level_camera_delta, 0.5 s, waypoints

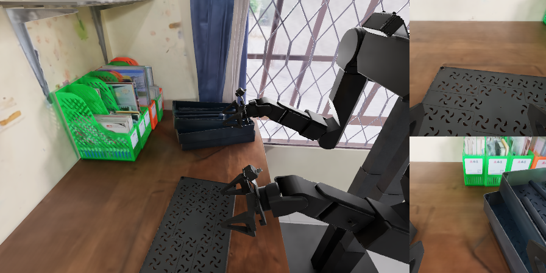R 88 440 817, -94 33 6, 6 0 100, 99. L 51 448 357, -93 36 5, 6 2 100, 99. Camera 663, 0 55 83, 100 0 0

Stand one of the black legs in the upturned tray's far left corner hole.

R486508540501494479427 L499498502
